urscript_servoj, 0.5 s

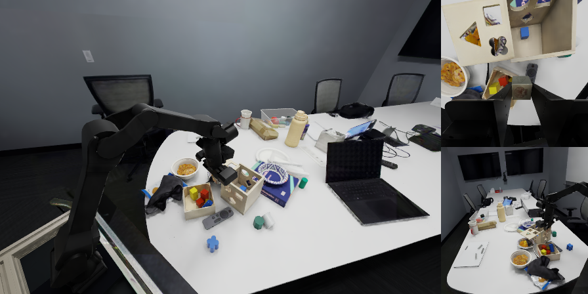R joints -11 122 95 -54 1 3, 432 -91 185, 15 -5 -99, -26 -97 1, 25. Camera 88 -341 643, 67 46 -59, 59 -81 3
servoj([-0.2002, 2.1273, 1.6555, -0.9400, 0.0195, 0.0560])
rq_move(179)

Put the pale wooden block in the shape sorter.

servoj([-0.3192, 2.4605, 2.1256, -0.8956, -0.0052, -0.0675])
rq_move(213)
